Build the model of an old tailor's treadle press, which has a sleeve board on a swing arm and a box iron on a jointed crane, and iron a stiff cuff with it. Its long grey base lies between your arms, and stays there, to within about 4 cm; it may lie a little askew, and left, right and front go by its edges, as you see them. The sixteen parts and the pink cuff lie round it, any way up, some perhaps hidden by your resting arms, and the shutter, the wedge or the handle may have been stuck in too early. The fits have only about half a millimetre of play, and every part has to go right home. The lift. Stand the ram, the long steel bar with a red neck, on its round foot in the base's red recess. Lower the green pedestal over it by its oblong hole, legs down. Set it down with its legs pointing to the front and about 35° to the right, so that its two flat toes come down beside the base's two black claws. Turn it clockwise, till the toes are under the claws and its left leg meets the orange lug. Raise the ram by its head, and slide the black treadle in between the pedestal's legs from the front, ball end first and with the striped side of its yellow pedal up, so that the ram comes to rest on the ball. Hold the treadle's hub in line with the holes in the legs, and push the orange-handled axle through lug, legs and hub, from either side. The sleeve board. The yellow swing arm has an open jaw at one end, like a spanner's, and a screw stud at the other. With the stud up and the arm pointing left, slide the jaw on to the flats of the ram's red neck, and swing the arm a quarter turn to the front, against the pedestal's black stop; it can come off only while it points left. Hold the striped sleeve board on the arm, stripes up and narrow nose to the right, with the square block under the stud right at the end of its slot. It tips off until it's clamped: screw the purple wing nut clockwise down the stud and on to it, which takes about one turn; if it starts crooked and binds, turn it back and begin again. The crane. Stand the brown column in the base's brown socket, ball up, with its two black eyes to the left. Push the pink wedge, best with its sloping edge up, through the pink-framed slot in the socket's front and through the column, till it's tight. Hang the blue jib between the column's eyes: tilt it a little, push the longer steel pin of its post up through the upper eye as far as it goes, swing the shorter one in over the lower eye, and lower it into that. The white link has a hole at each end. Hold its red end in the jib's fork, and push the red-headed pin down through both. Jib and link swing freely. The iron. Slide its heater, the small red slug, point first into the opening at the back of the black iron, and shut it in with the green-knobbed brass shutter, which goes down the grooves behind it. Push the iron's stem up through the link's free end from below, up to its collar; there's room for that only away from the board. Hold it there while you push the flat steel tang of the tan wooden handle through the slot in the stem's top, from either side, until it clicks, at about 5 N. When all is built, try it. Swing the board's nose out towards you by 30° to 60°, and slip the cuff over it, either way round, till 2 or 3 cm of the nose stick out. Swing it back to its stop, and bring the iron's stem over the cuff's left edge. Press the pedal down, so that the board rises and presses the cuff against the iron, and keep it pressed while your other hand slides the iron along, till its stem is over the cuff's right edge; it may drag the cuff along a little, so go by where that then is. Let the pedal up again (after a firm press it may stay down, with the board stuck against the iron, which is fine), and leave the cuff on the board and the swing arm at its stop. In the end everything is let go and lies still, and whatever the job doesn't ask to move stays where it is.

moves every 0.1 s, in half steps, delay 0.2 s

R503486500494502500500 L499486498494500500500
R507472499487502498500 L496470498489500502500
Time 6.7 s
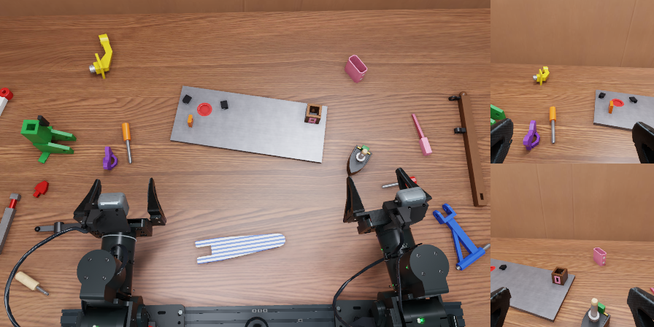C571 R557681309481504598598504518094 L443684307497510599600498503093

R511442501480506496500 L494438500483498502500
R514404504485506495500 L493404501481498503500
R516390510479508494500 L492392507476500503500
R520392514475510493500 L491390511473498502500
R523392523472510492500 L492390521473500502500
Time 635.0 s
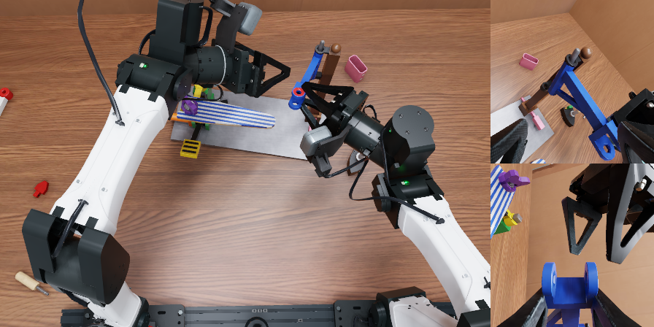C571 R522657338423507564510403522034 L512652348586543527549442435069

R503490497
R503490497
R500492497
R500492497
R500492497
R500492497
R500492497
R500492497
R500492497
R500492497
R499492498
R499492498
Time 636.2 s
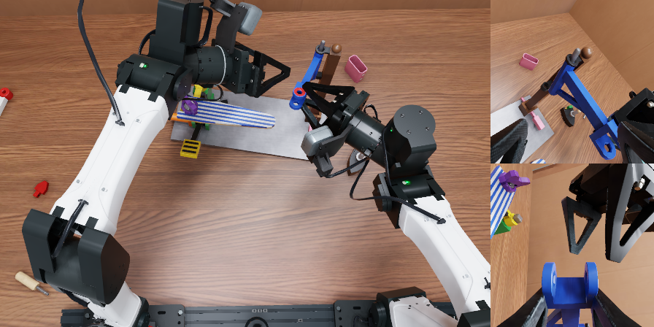C571 R523657338423507563510403522034 L512652348586543527549442435069

R499494498
R499494498
R499494498
R499494498
R499494498
R499494498
R500494500
R500494500
R500502500504498499490
R502508499509500498490
R502512499513500494490
R500518500517500493490
R500522500522500489490
R500524500522500486490
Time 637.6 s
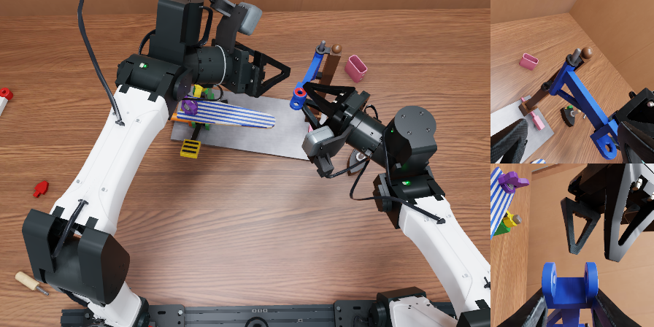C571 R523657338423505563511403521034 L512652348586543527549442435069

R500524500524500485490
R501524502524500485490
R501524502524500485490
R501524502524502485490
R501524502525502486490
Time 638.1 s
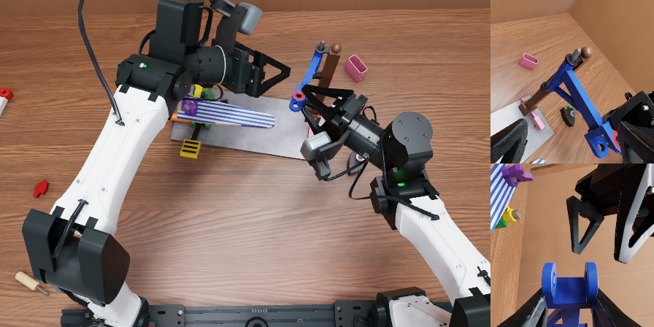C571 R523659338422502563507401513034 L512652348586543527549442435069

R501524502525502486490
R501520502521502487490
R503516500515502490490
R502514499511502491490
R502512499511502491490
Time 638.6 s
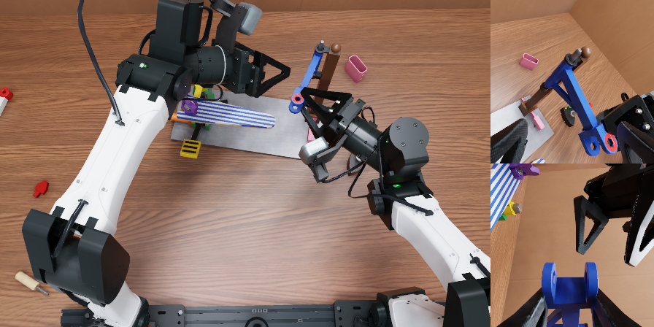C571 R523661338422500563503400503034 L512652348586543527549442435069

R502512499509502492490
R502510499509502492490
R502510499509502492490
R502510499509502492490
R500510500505500496490
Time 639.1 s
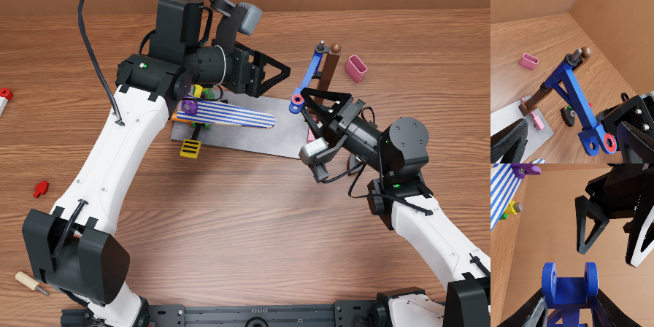C571 R523661338422500563502400503034 L512652348586543527549442435069

R500508500502500499490
R500514500502500496490
R500518500503502495490
R501518502503502495490
R501518502503502495490
R501518502503502495490
R501518502503502495490
R501518502503502495490
R501518502
R500516500
R500514500
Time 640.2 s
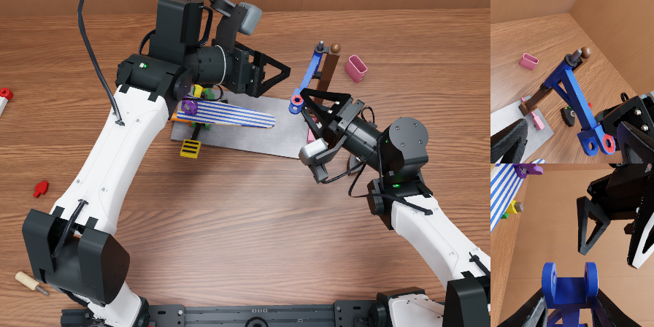C571 R523662338422500563501400500034 L512652348586543527549442435069

R501512502
R501512502
R501512502
R501512502
R501512502
R500512500
R500510500
R501510502
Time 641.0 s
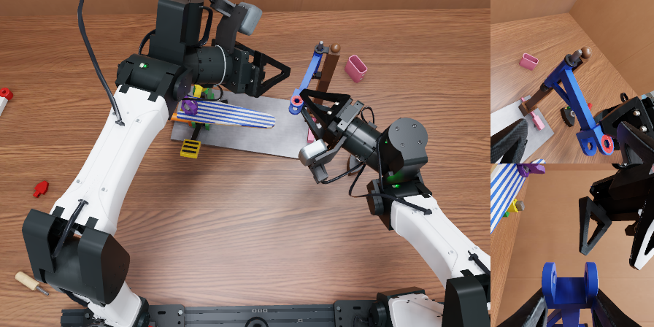C571 R523662338422500563500400499034 L512652348586543527549442435069

R503510500
R501510502
R501510502
R501510502
R501510502
R501510502
R501510502
R500510500
R500510500
R500512500
R500514500
R500514500
R500512500
R500512500
R500512500
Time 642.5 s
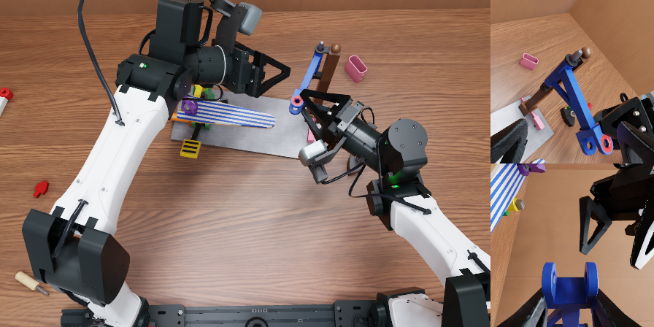C571 R523663338422499563500400499034 L512652348586543527549442435069

R500512500
R500512500
R500512500
R500512500
R500512500
R499510498
R499510498
R499510498
R499510498
R499510498
R499510498
R499510498
R499510498
R499508498
R499506498
R500506500
R500504500
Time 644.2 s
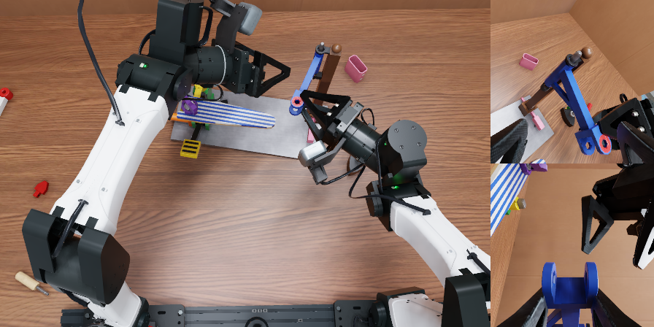C571 R523663338423500564499400499034 L512652348586543527549442435069

R500504500
R500504500
R500504500
R500504500
R499502498
R500500500
R500502500
R500502500
R500508500
R500514500
R500512500
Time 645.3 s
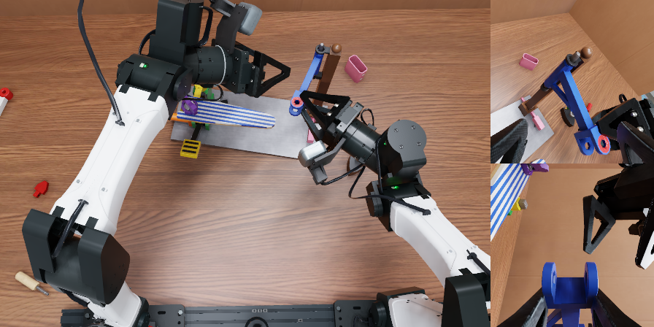C571 R523664338423500564499400500034 L512652348586543527549442435069

R500508500
hold
hold
hold
hold
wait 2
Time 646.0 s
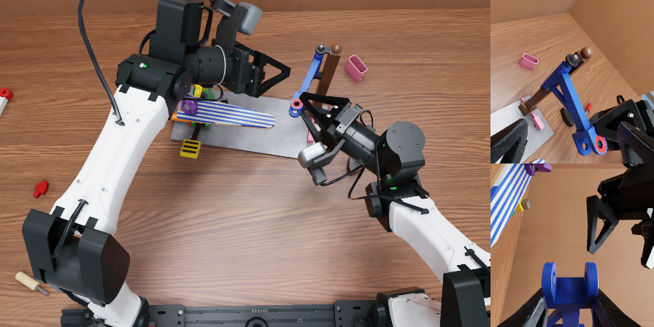C571 R523665338423500564499400500034 L512652348586543527549442435069

hold
hold
R500498500498500501490
R500494497495500504490
R499496498
R499498498
R499498498
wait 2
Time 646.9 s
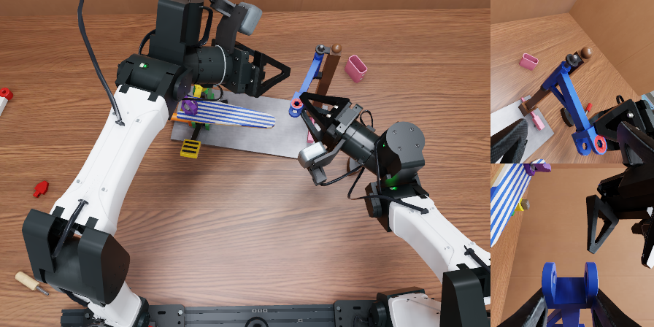C571 R523665338423500564500400500034 L512652348586543527549442435069

hold
R499496498498500501536 L480504502501498502474
R500496500500500500536 L459508504501496504474
R500496500500500500528 L432516504502494509488
R500496500 L412520503504492510500
R500496500 L428514499505494509500
R506496495 L430508493507494508500
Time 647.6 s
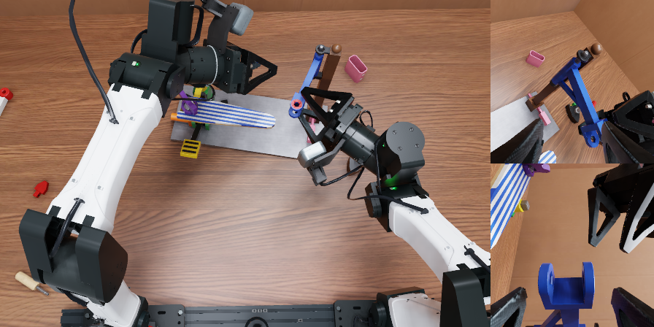C571 R523665338423500564501400502069 L505655350584546529553443437044

R514496488 L423504491509494508500
R520494483 L416506489508494509500
R524490479506498498500 L410510491509494511500
R528490478506498498500 L411512490509494511500
R529494475 L411514490509494511500
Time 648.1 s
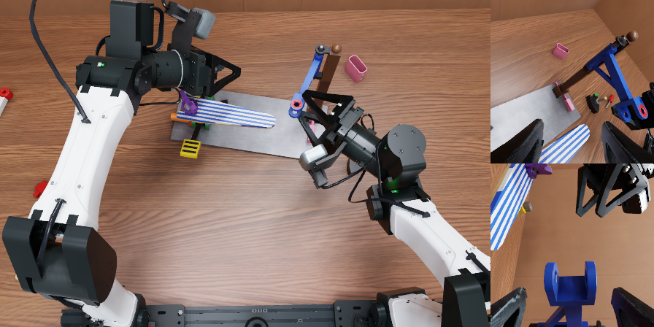C571 R525665337423501564501400502069 L490659352579551534560447440044

R529494475503500497500 L411514490509494511500
R529494475502500499500 L411514490509496511500
R530494476501502502500 L414516490509496511500
R530496479495508504500 L414516490509496511500
R528498483489512509500 L416522489508496512500
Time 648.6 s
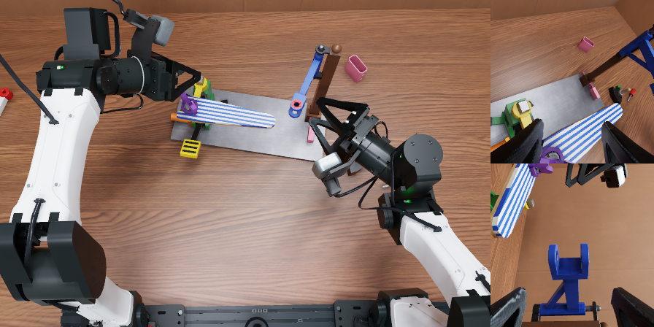C571 R530665333424501565501400503069 L473664352573555540567453443044

R529494488486516512500 L417526490506496510500
R533496495485522513500 L417532493505494512500
R536496498482526513500 L415538494502494511500
R538496501483528514500 L415544494499494511500
R540494503483528514500 L412550497499494511500
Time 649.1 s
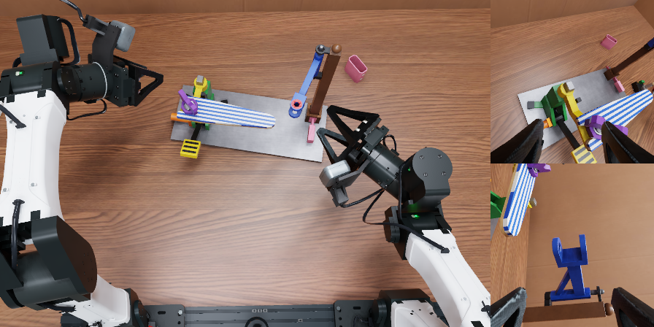C571 R534666329429504570509401514069 L454666353566558548574462444044

R540498503482528516500 L411548498501494513500
R540496503483528514500 L411544498501494513500
R540496503483528514500 L411544498501492513500
R540498503482530513500 L411540501502492514500
R540496503483530514500 L411536501502492514500
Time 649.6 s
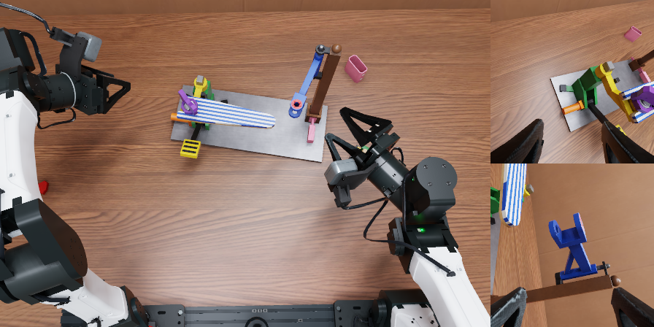C571 R539666328439508579521406526069 L437675353560562551579466449044

R540492503485528513500 L408534504505492514500
R538490501485528516500 L408534504505492514500
R535486501486528515500 L408534504505492514500
R537478502488528513500 L407532507503492516500
R537476502488528513500 L407532507503492516500
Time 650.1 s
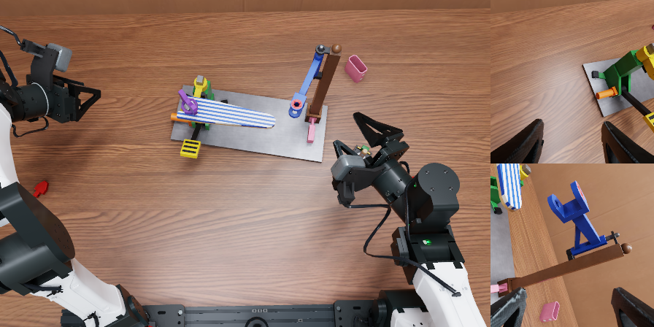C571 R544669326451517585534413537069 L420682353553565555584472453044

R537466505491526514500 L406534505503492516500
R534456505495526515500 L406536502505492514500
R534456505493526514500 L405536504505492514500
R534458502493526514500 L406536502505492514500
R535458504493528514500 L408536504503492516500
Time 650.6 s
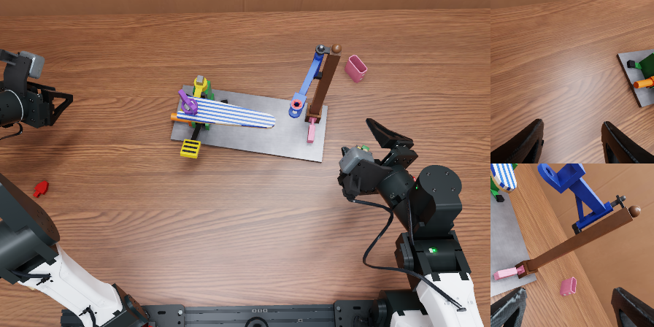C571 R550672325462528588547424544069 L403689355545567560588479458044

R534458502493526514500 L408538501502492514500
R534460502493526514500 L409538502502492514500
R534458502493526514500 L408540501502490514500
R534458502493526514500 L406540499502490514500
R534458502495526512500 L408540498501490513500
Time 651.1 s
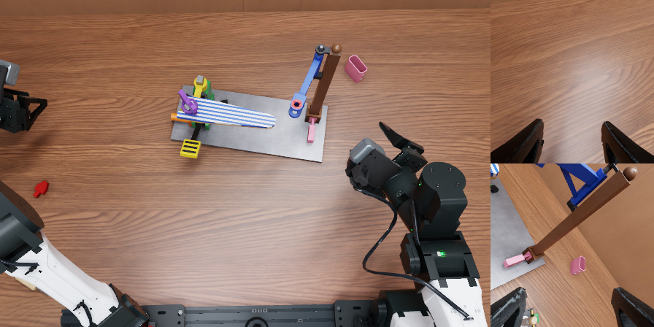C571 R554673324473538588560435546069 L386697356536568563592487462044

R537460502493528514500 L406540499501490513500
R537462502492528512500 L406542499502490514500
R538462504492528512500 L411542498501490513500
R540464503491530514500 L411542496501490513500
R542468503488532516500 L410544497501490513500
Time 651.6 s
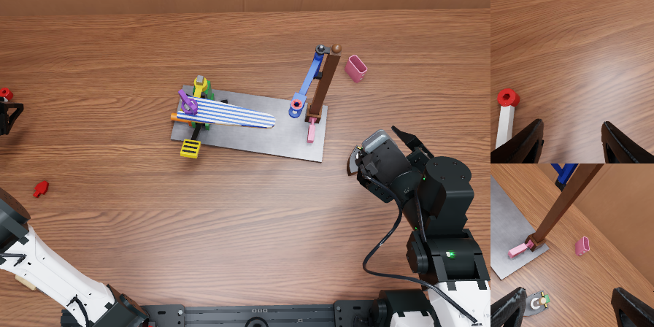C571 R559672322482547587572446544069 L369705358527569567595494468044

R535466504492526512500 L428534494501492510500
R537466502491528514500 L438530493499494508500
R540468500486530515500 L445526495501494507500
R545468500483534517500 L451524495500494506500
R547466502485534519500 L455526491498494504500
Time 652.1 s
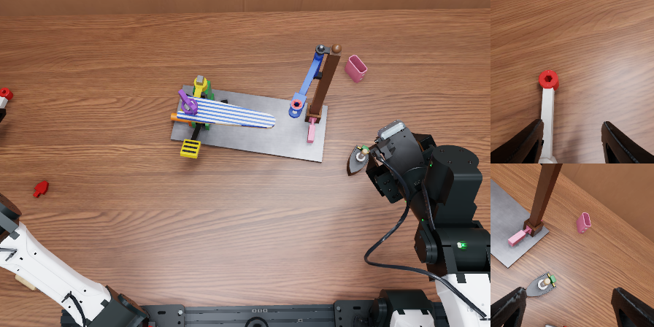C571 R565674320491561579584461539069 L357711359520570569596500472044

R545468500485534519500 L467520492
R543470500485534519500 L478514490
R541470501485534519500 L484510490
R541470501483534517500 L485508489
R543472500483534517500 L486508491
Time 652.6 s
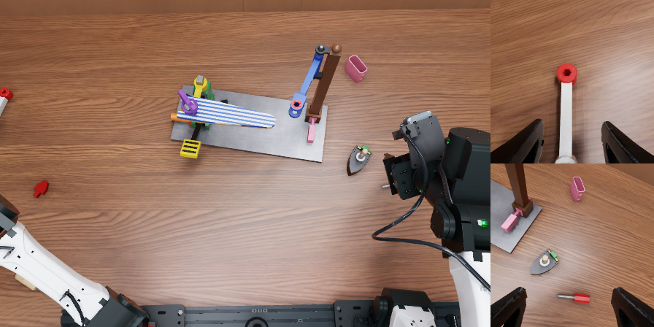C571 R572674318499575566595480524069 L353713359518570569596502473044

R540472503485532516500 L485508489
R531472505492524512500 L485508489
R527472506495520510500 L486508491
R524474503494518508500 L485508489
R524476506494518508500 L485508489
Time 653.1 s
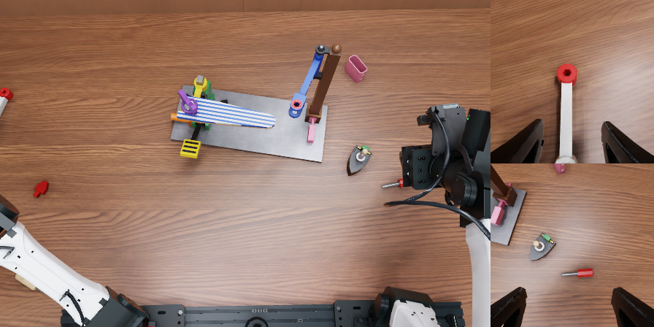C571 R578674316502585553600493507069 L353713359518570569596502473044

R524476506495516507500 L485508489
R522476504497514508500 L485508489
R519476507500510506500 L485508489
R515476508501508504500 L488508492
R508478509 L492508494
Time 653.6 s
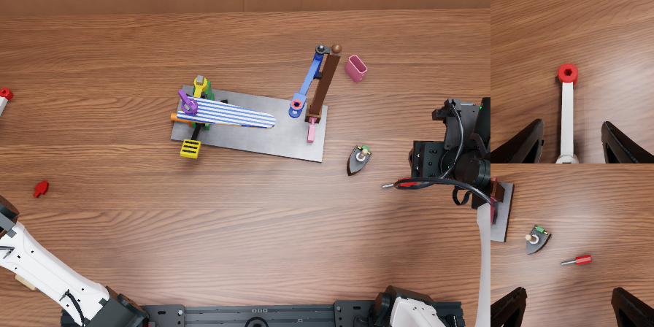C571 R582674315503590544600498496069 L352713358518570570596502473044

R507476508 L499506498
R505476509506500500500
R505476509506498500500
R505478509506498500500
R504478507507498499500
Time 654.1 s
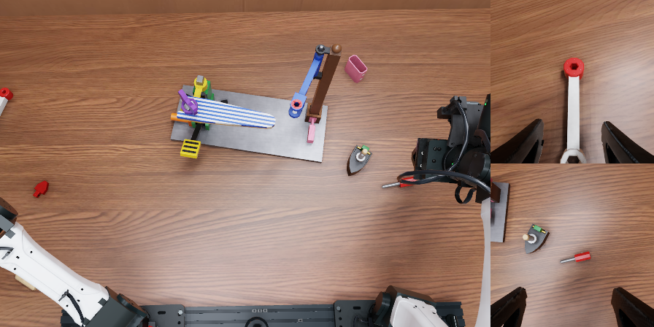C571 R583674315503590543600500493069 L351714358517570569597502474044

R502478509507498499500
R504478507507498499500
R504478507507498499500
R502478509507498499500
R504478507507498499500
R504478507507498499500
R504478507507496499500
R504478507507498499500
R504478507507498499500
R502478509507496499500
R502478509507496499500
R504478507507496499500
R502478509507496499500
R502478509507496499500
R504478507507498499500
R504478507507496499500
R504478507507498499500
R502478509507496499500
R502478509507496499500
R502478509507496499500 L502512511
R504478507507496499500 L505524524502500499500
R502478509507496499500 L506534532
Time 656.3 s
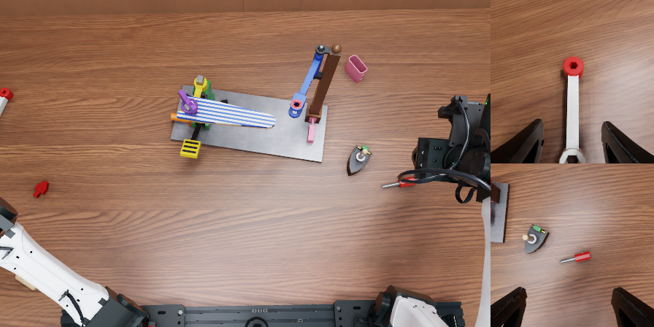C571 R583674315503590543600500493069 L351714358517570569597502474044

R502480506507498499500 L512532535503500497500
R502482506504498499500 L516524534
R502482506504496499500 L514514531
R502482506506496498500 L511510528
R502486506 L510510526
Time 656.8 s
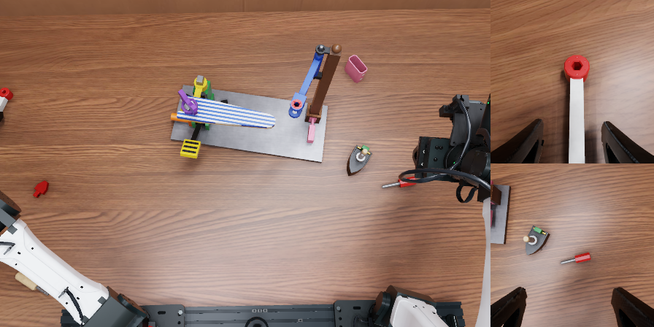C571 R583673315503590544600500493069 L351720362517570570597502474044

R501486504 L510508523
R501486504 L510508523
R502486506 L510508523
R502486506 L508508522
R501486504 L510506518
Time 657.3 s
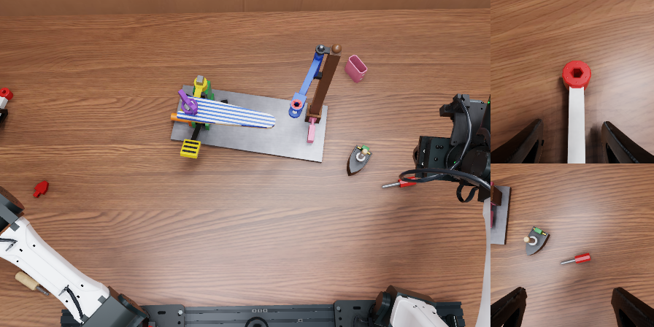C571 R583673315503590544600500493069 L352723364517570570597501474044

R501486504 L508502515
R501486504 L506500513
R502486506 L506498513
R502486506 L508500512
R501486504 L508500512
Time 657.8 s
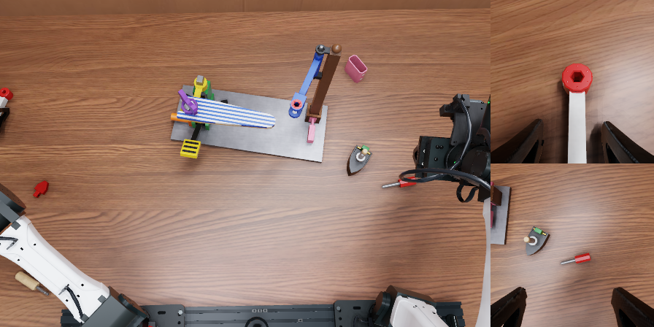C571 R583673315503590544600500493069 L352724365517570570597501475044

R501486504 L508500512
R501486504 L508500512
R501486504 L508500512
R502486506 L508500512
R503490503 L508500512
R501494502 L508500509
R501496502 L505500506
R501496502
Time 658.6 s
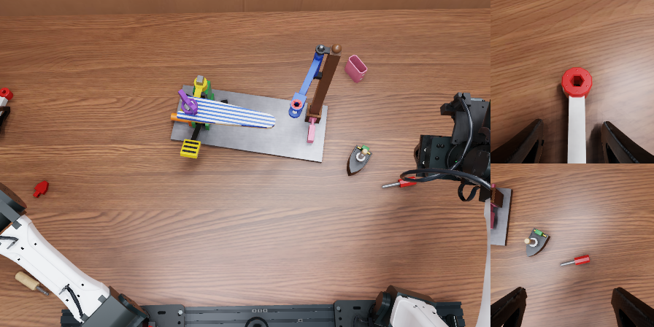C571 R583672316503589545600500494069 L353723367517569570597502474044

R501496502
R501496502
R501496502
R501496502
R501496502
R501496502
R501496502
hold
L499500498503500500460
L499502498503500500460
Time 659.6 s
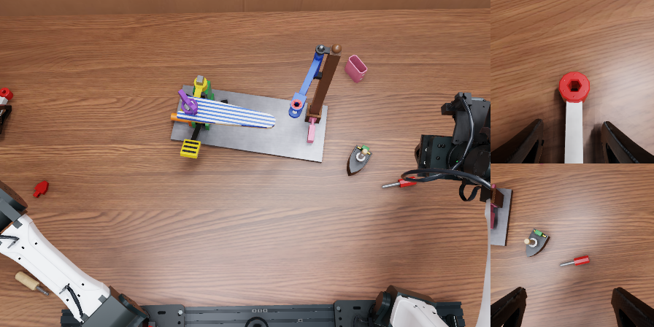C571 R583671316503589545600500494069 L353723367517569570597502474044

L503504495500500497480
L506506492499500496489
L506506492497500497489
L506506492497500497489
L506506492
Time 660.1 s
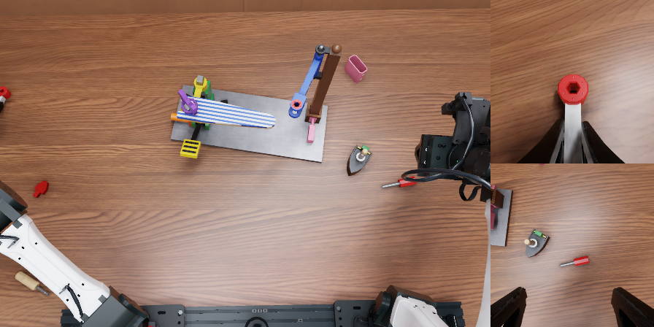C571 R583671316503589545600500494069 L352723368516568571597504474011

L506506492
L506506492
L508506493
L505504493
L505504493
L505504493
L505504493
L506504495
L505506493
L505504493
L503482497
L502460499500500500490
L506442495
L512426492
L535422480504508505490
L552416471505516506490
L565418467508522509490
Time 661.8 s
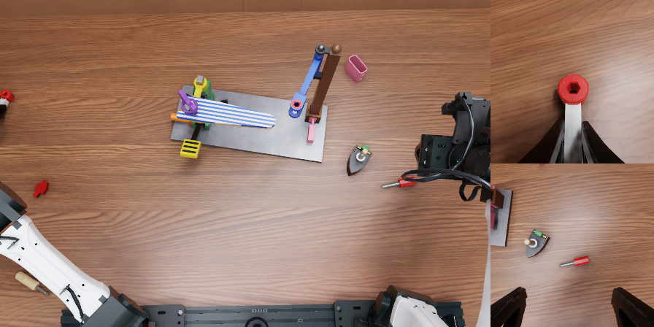C571 R583671316503589545600500494069 L356722364519570568597498474011

L571424469511526512490
L571432475512526511490
L572438476515528511490
L574440475515528511490
L573440474515528511490
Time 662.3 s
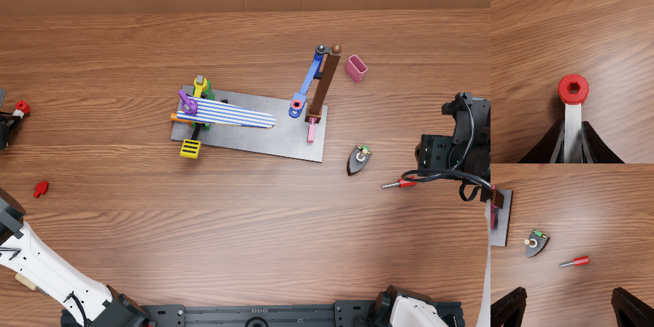C571 R583671316503589545600500494069 L370718355528572563593496464011

L573438474516528510490
L575440474516530510490
L576444471515530508490
L578448471514530507490
L579450468514530507490
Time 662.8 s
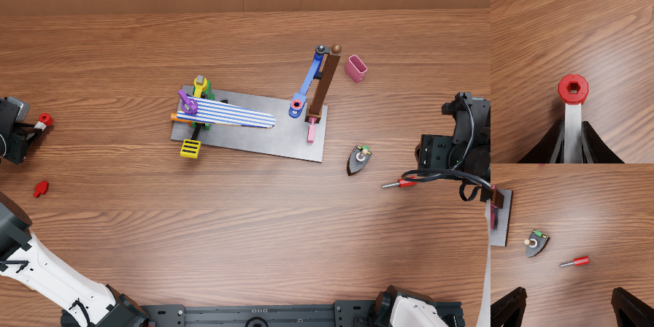C571 R583671316503589545600500494069 L385715346536572559587497450011

L579452468514530507490
L579454468515530508490
L579456468517530507490
L579458468515530505490
L577460467514530504490
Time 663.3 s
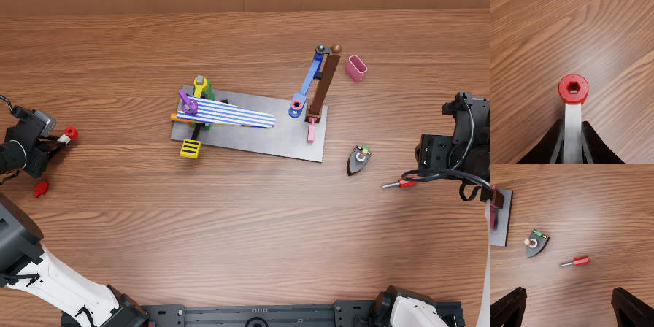C571 R583671316503589545600500494069 L399713338544572553578498438011

L580462467514530504490
L577464467514530504490
L580466467514530504490
L579468468514530504490
L580470467514530504490
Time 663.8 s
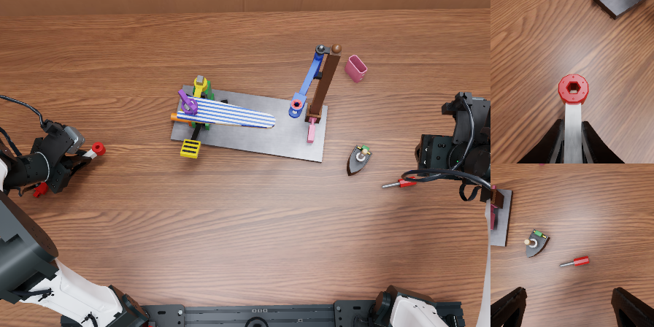C571 R583671316503589545600500494069 L417711327554572544565498424011

L579472468513532502490
L580474467513532502490
L579476468513530502490
L580478467511530501490
L581480469511532501490
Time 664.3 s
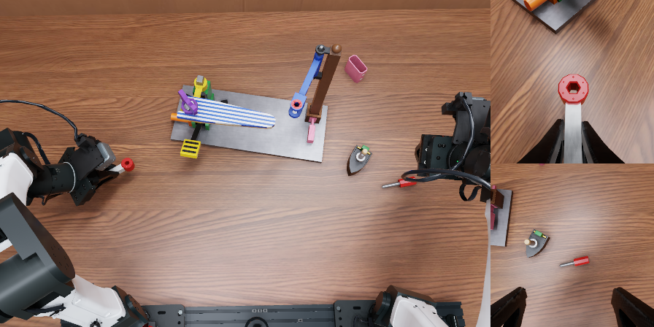C571 R583671316503589545600500494069 L434710319561572533549498413011

L580482470510532499490
L581484471510530499490
L581484471510530499490
L581486474510530499490
L582488479510528499490
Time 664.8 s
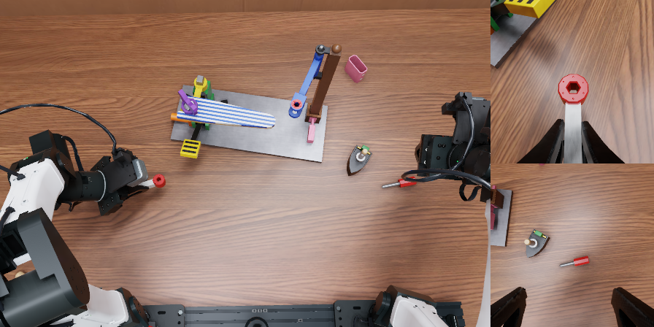C571 R583671316503589545600500494069 L451710311567572519530498405011

L582490481509528498490
L582490481506526498490
L585490484506524498490
L586490486505522496490
L585490484503520495490
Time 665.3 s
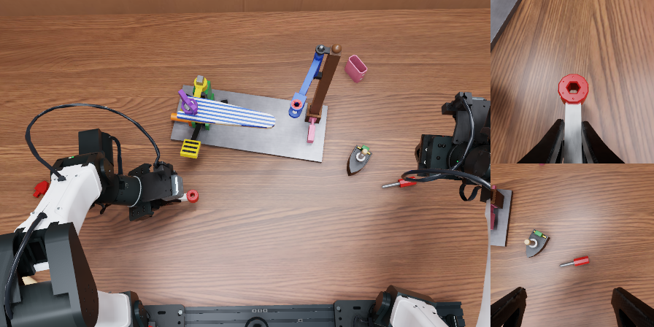C571 R583671316503589545600500494069 L468712305569572505507500400011

L585492484502520496490
L585492484502520496490
L586494486499518496490
L582500487497518497490
L576506489495516497490
